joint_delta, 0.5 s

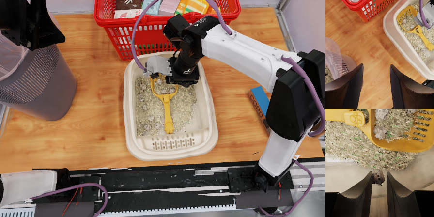R joints 35 110 91 -61 -9 -58, 316 -88 98, 3 22 -97, 100 6 5, 18. L joints -3 80 112 -76 28 24, 294 219 380, 59 -50 -63, -64 -77 1, 42. Camera -34 5 717, 38 -2 -92, -5 -100 0

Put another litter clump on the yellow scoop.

R511504404716439515482 L500500500500500500501
